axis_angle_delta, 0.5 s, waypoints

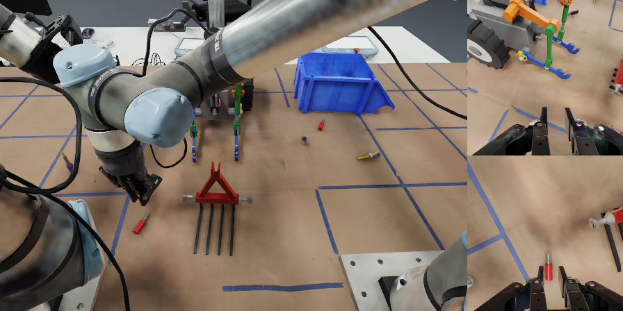R 240 178 82, 3 -1 -100, -42 -91 0, 22. L 414 244 212, 21 -57 -79, -93 -38 3, 24. Camera -127 -1 562, 71 -5 -70, -5 -100 1

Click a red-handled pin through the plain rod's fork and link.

right position: 0.3 0.0 -6.3; rotation: -0.18 -0.56 0.81 2.4; gripper: 2.2
left position: 0.0 0.0 0.0; rotation: -0.19 -0.43 0.88 0.1; gripper: 2.4
